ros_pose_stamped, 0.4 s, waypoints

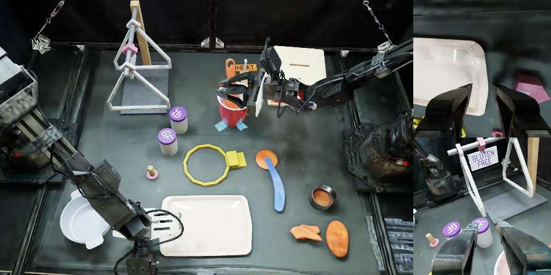R 109 -28 180, 25 96 -13, 94 -28 -20, 22. L -198 112 18, 16 -20 -97, -3 98 -21, 28. Camera -427 -3 812, 52 1 -85, 3 -100 0
right_pose: {position: {x: 0.1090, y: -0.0284, z: 0.1801}, orientation: {x: -0.641, y: -0.395, z: -0.477, w: 0.453}}
right_gripper: {position: 0.0218}
left_pose: {position: {x: -0.1982, y: 0.1116, z: 0.0178}, orientation: {x: -0.025, y: 0.991, z: -0.103, w: 0.080}}
left_gripper: {position: 0.0283}

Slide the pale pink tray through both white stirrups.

right_pose: {position: {x: 0.1090, y: -0.0284, z: 0.1803}, orientation: {x: -0.640, y: -0.395, z: -0.478, w: 0.453}}
right_gripper: {position: 0.0223}
left_pose: {position: {x: -0.1944, y: 0.1121, z: 0.0127}, orientation: {x: -0.031, y: 0.991, z: -0.100, w: 0.082}}
left_gripper: {position: 0.0245}
